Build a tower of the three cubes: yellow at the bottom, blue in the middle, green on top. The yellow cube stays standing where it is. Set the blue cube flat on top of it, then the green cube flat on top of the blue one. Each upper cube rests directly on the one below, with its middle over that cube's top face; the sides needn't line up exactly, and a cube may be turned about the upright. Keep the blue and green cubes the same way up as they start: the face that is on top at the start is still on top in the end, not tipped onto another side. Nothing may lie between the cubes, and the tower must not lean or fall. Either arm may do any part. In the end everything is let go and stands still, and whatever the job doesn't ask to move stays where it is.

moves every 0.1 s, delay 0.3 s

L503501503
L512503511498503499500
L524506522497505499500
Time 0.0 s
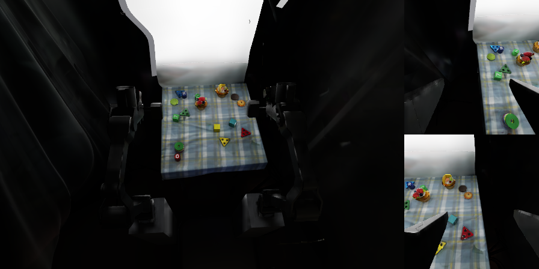C561 R560681386504567574600494500086 L438678383496566575600505501085

L538511531495508499500
L553517536494510498500
L566524539493511499500
L579532537493512499500
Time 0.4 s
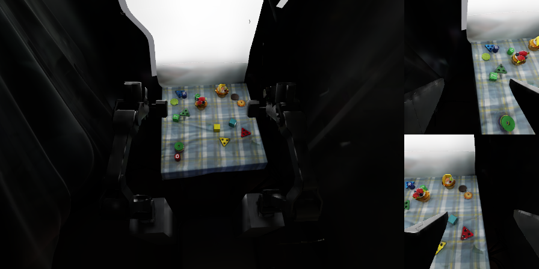C561 R560681386504567574600494500086 L445680389500568573600504496085

L589539532492513500500
L596548523491513501500
L599552512492513502500
L597556500493512503500
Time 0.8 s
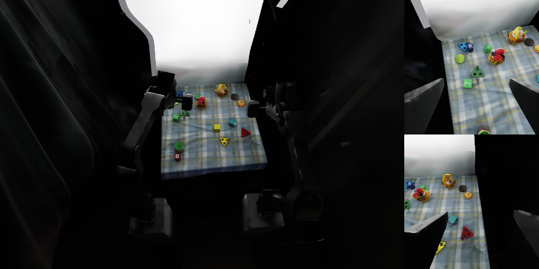C561 R560681386504567574600494500086 L473692404512575564598502479085

L590555491494511503500
L579552484495510503500
L565545481496508502500
L547536483497506502500
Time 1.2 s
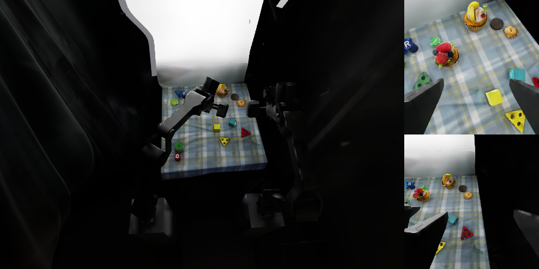C561 R560681386504567574600494500086 L512714407520583552592502461085

L527521489499503501500
L510507496
hold
hold
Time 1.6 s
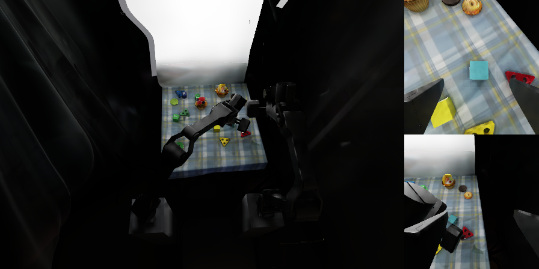C561 R560681386504567574600494500086 L536731399523586545587503451085

hold
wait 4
L500504503500500500468
L500508507500500500468
L501510509500500500481
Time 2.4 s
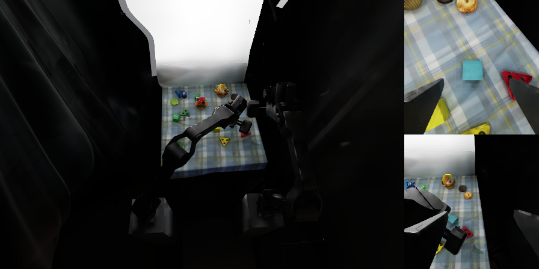C561 R560681386504567574600494500086 L537732399522586545587503451085

L502511507
L503510506500500500505
L503511506
L503510506
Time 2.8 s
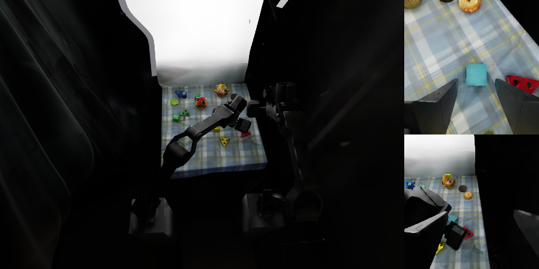C561 R560681386504567574600494500086 L537735402522586545588502452051

L503511506
L502509505
L502506503
L501503501500501500460
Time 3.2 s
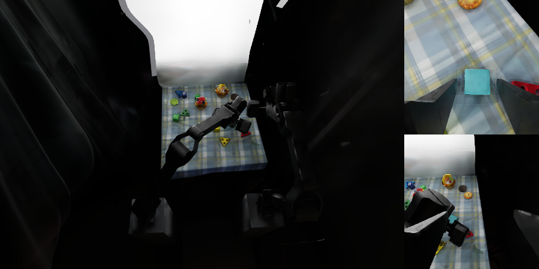C561 R560681386504567574600494500086 L538740404522586545588503452051

L501501501500501499460
L501500500500500500463
L500500500500500500475
L500500500500500500475
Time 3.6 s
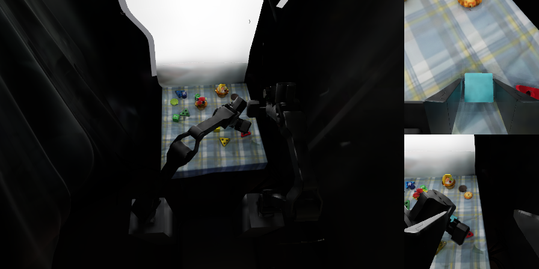C561 R560681386504567574600494500086 L539742405522586545588502452032

L500501500500500500475
L501493500
L500488499
L499485500
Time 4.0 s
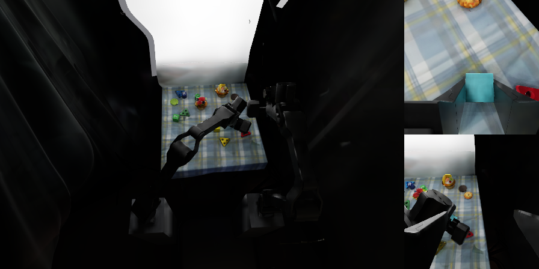C561 R560681386504567574600494500086 L539742405523586545588502452026

L500484500
L500485500
L500486500
L500485500
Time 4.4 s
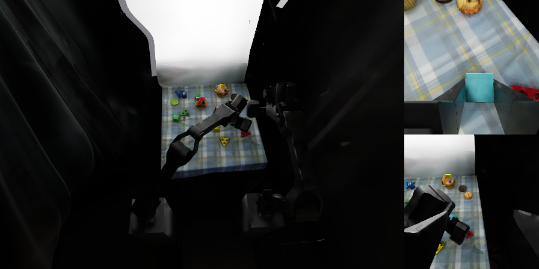C561 R560681386504567574600494500086 L539737405523586545588502452026

L499484500
L499491500
L500497500
hold
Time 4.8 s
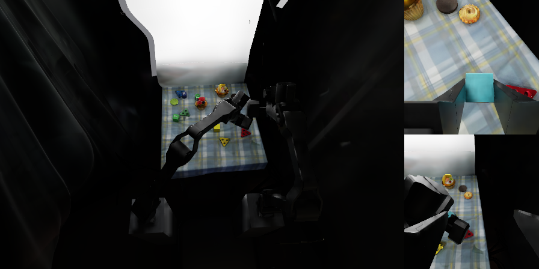C561 R560681386504567574600494500086 L539731405523586545588502452026

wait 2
L498501498500498500490
L490499494499493500490
L480499487498487500490
L473498481499482500490
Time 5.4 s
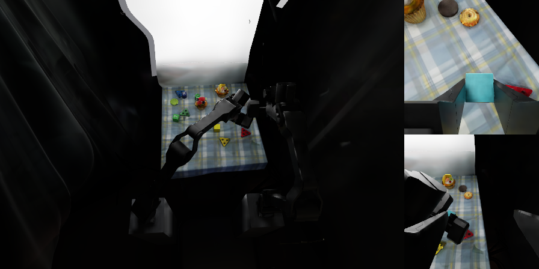C561 R560681386504567574600494500086 L538730405523586545588502452026

L467499478499480500490
L464501476499479500490
L465501476500481500490
L470501480501484500490
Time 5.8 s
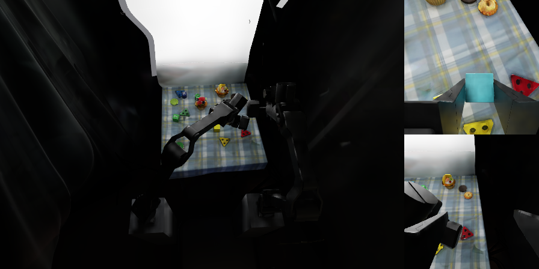C561 R560681386504567574600494500086 L532729400515587547594502466026

L481500487502490500490
L493500494501496500490
L499499498
hold
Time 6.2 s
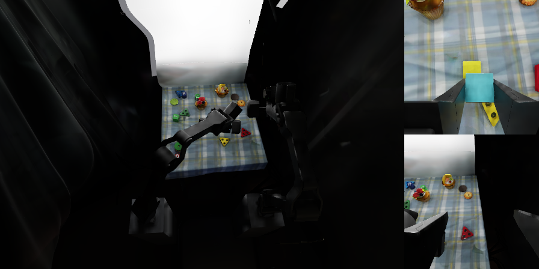C561 R560681386504567574600494500086 L518729390501587549600503493026

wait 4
L500500507
L501501513
L501502514
L501504513
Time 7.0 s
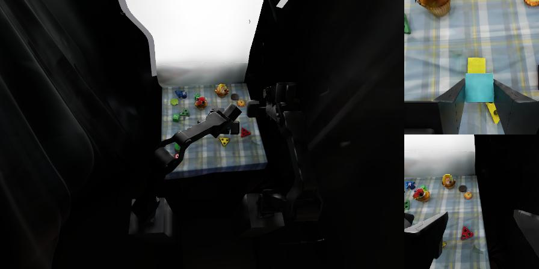C561 R560681386504567574600494500086 L517729389500587550600502496026

L501508511500501500490
L501511510
L501510506
L500508502
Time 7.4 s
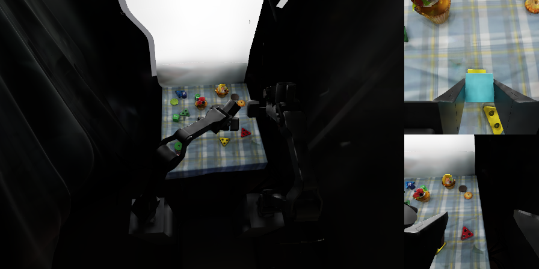C561 R560681386504567574600494500086 L517730395500586550600502496026

L500505500
L500505500
L501503500500500500525
L500502500500500500525
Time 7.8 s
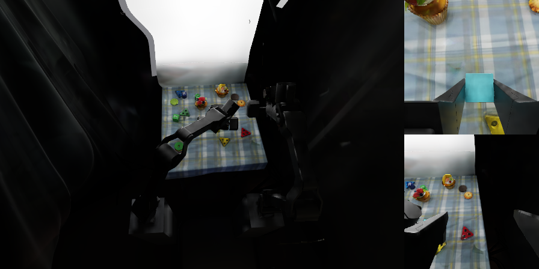C561 R560681386504567574600494500086 L517733397501586550600502495026

L500501499500500500524
hold
hold
hold
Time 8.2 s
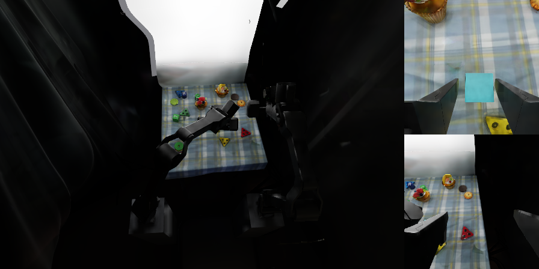C561 R560681386504567574600494500086 L517734397501586550600502495046

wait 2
L499496497
L500490494
L500487492
L499488492
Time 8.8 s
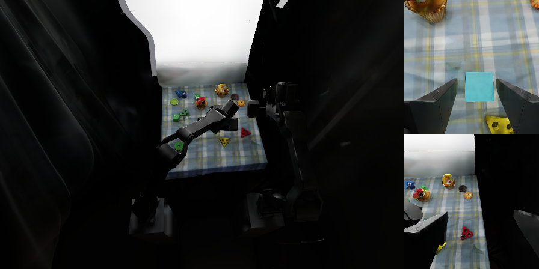C561 R560681386504567574600494500086 L517734396501586550600502495049

L500488492
L499488493
L499487493
L500487492
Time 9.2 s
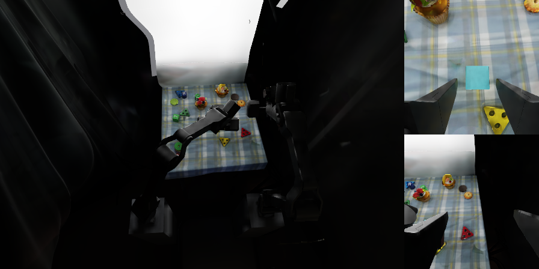C561 R560681386504567574600494500086 L517729394501586550600502495049

L500492496
L500497498
hold
hold
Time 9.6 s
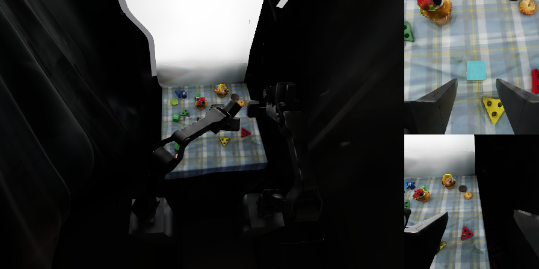C561 R560681386504567574600494500086 L517725391501586550600502495049

hold
L496502502
L484502510499502501500
L470504517498504501500
L456505523498505501500
L447506524498505500500
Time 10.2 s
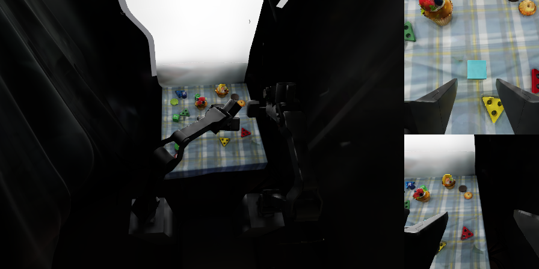C561 R560681386504567574600494500086 L516724391501586550600502495049

L439505523498506500500
L435506520499507500500
L436505516501508500500
L441505511502507500500
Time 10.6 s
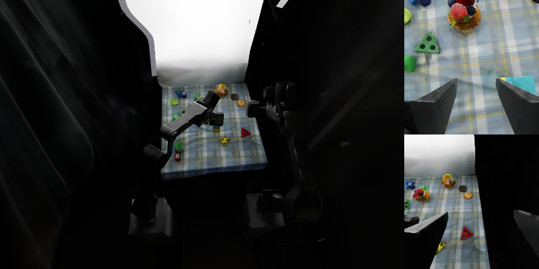C561 R560681386504567574600494500086 L497726400503588547599502489049

L449502507503506500500
L461501504503505500500
L477502501502503500500
L492501500
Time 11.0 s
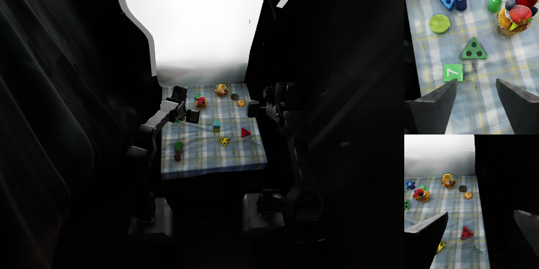C561 R560681386504567574600494500086 L474728406508588547598502480049

hold
hold
hold
hold
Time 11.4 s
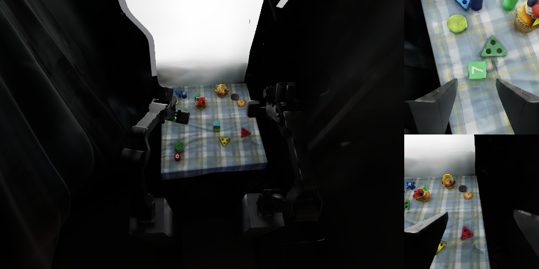C561 R560681386504567574600494500086 L463729407510586550597503476049

hold
L502505502
L502510504
L502514504
L502514504499499501500
L502514505
L502511506
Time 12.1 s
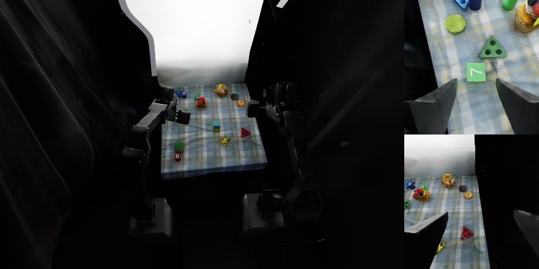C561 R560681386504567574600494500086 L464731408510586550597503476049

L502512506
L502512506
L502511507
L502511508
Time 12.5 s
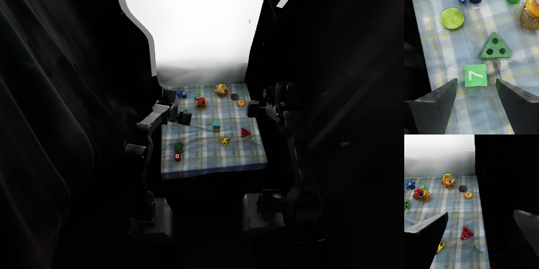C561 R560681386504567574600494500086 L465736409509587549597503476049

L501509506
L501506503
L500502502500499500460
L500501501500499500460
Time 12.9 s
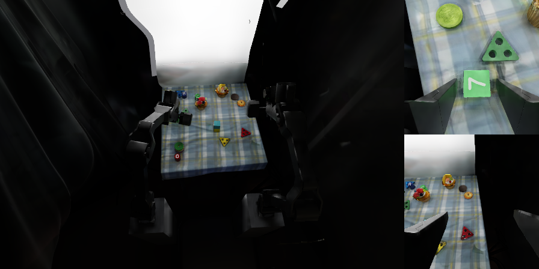C561 R560681386504567574600494500086 L465741412509587549597503476049

L500500500500500500464
L500501500500500500475
L500500500500500500475
L500500499500500500475
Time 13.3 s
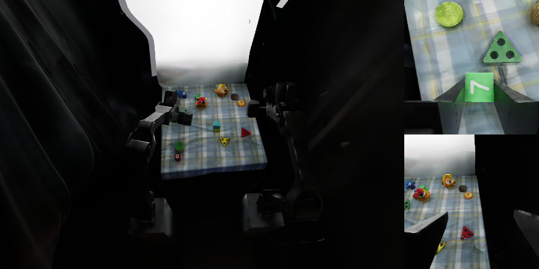C561 R560681386504567574600494500086 L466742413509587549597503477026

L500495500
L499488500
L500484500
L500485500
L499485500
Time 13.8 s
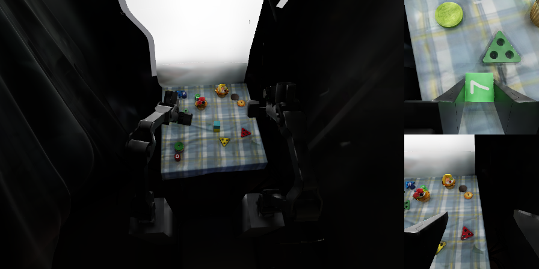C561 R560681386504567574600494500086 L466741412509587549597503477026

L501485500
L500484500
L500484500
L500491499
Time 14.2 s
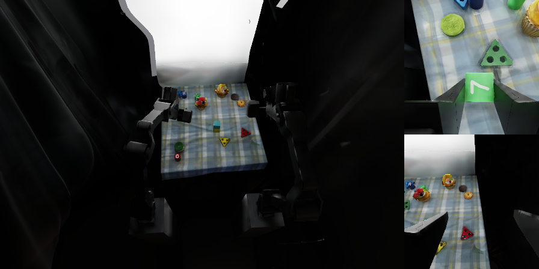C561 R560681386504567574600494500086 L466735412509587549597503477026

L500497500
hold
hold
hold
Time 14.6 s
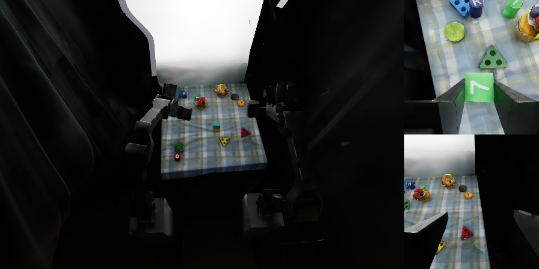C561 R560681386504567574600494500086 L466730413509587549597503477026

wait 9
L511498497500503500490
L541493489500510500490
L575486477500518499490
L595482463500523499490
L596482453500524500490
L580483453501521500490
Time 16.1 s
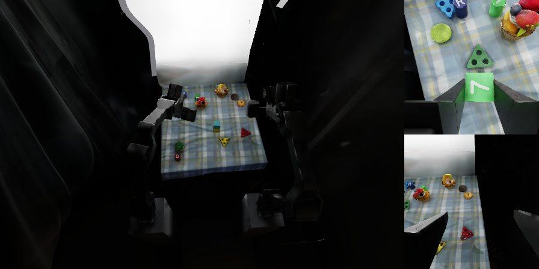C561 R560681386504567574600494500086 L476729410513587548595503469026

L550489466500514500490
L519495486500505499490
L502498498
L499498501
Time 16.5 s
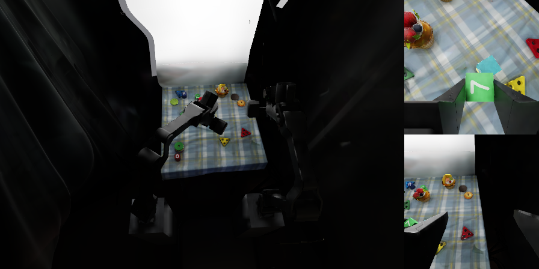C561 R560681386504567574600494500086 L511722393528587542580503441026

hold
hold
hold
L504499505
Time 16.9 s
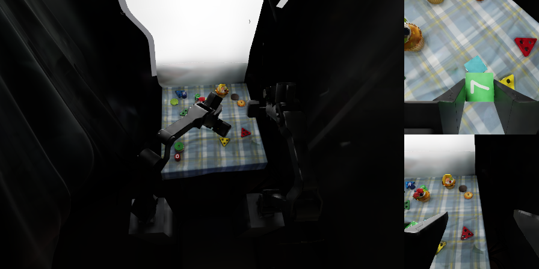C561 R560681386504567574600494500086 L513722391529586541579502439026

L507501509
L507503511500500501490
L507504511
L506508509
L505510508
L503510505
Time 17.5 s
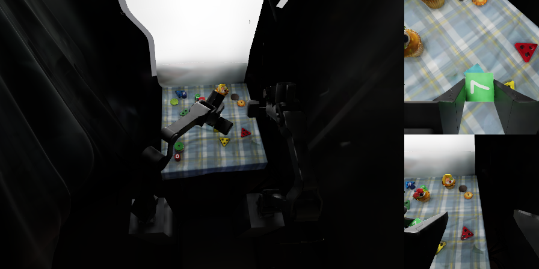C561 R560681386504567574600494500086 L516722395529586541579502439026

L502507502
L500505500
L500505500
L501502500500501500525
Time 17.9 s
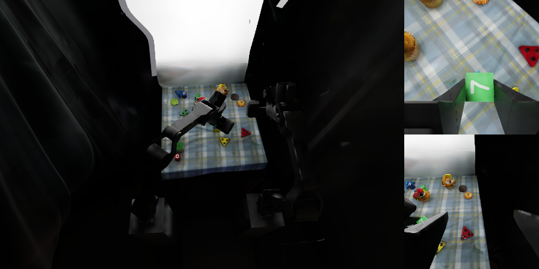C561 R560681386504567574600494500086 L518726397529587541579503439026

L500501500500501500525
L500501500500500500524
hold
hold
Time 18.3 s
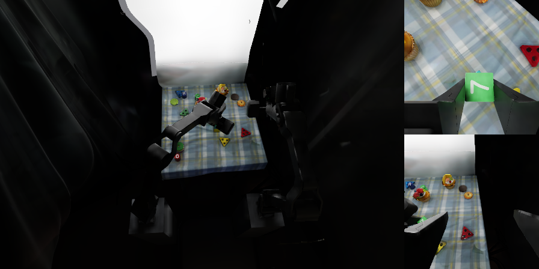C561 R560681386504567574600494500086 L518727397529587541579503439037

hold
hold
hold
L498495497
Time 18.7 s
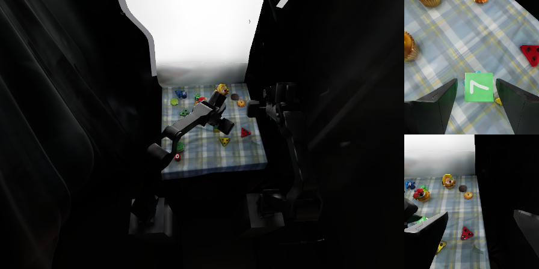C561 R560681386504567574600494500086 L518727397529586541579503439049

L496490495
L496487494
L495487494
L495487494
L496487494
L495487493
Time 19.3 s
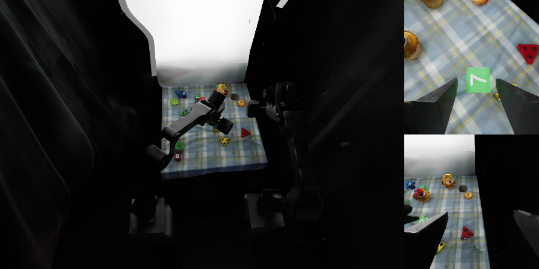C561 R560681386504567574600494500086 L516723395529587541579503439049

L495487493
L497492496
L499498499
hold
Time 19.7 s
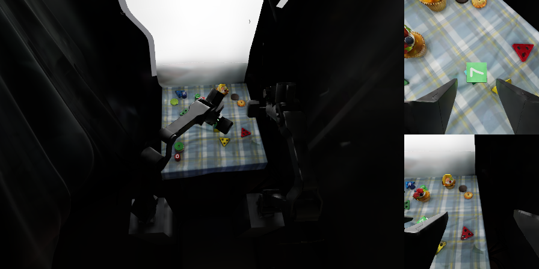C561 R560681386504567574600494500086 L515718393529586541579503439049

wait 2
L493496503500499500500
L476485508502495499500
L451471514505489497500
L430459514507484496500
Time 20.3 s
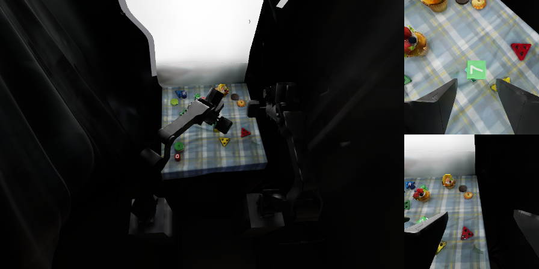C561 R560681386504567574600494500086 L514716393529586541579503439049

L414453509509480496500
L405451500510478496500
L403454489511477497500
L408459479511477498500
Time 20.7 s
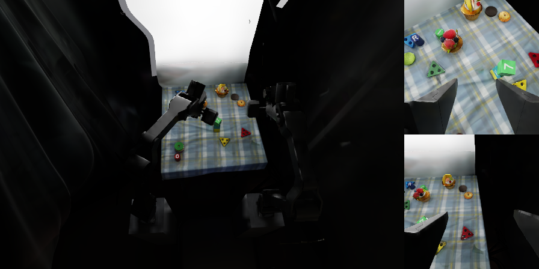C561 R560681386504567574600494500086 L497706397526583550587503451049

L420466472510479499500
L435474470508482499500
L453482474506487499500
L472490483504492500500
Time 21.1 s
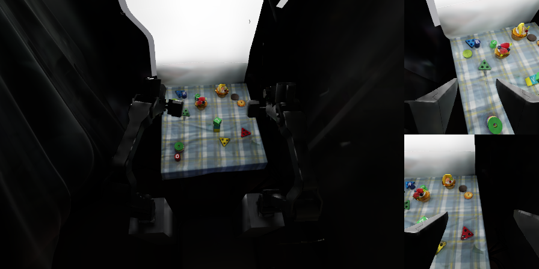C561 R560681386504567574600494500086 L455685392508572569599504484049

L490497492502497500500
L499500498
hold
hold
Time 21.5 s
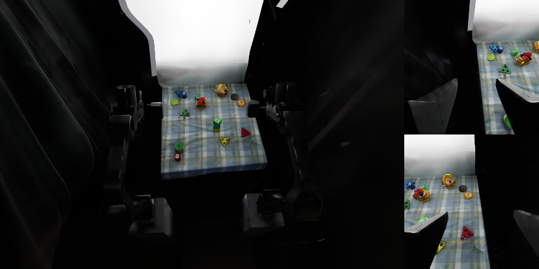C561 R560681386504567574600494500086 L438678383496566575600504501049

hold
hold
hold
hold
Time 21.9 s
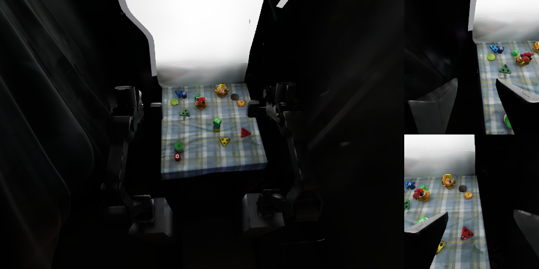C561 R560681386504567574600494500086 L438678383496566575600504501049

hold
hold
hold
hold
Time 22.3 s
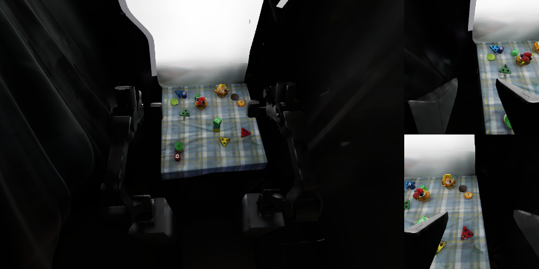C561 R560681386504567574600494500086 L438678383496566575600504501049

hold
hold
hold
hold
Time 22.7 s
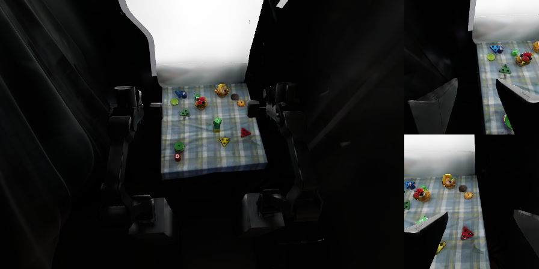C561 R560681386504567574600494500086 L438678383496565575600504501049

done
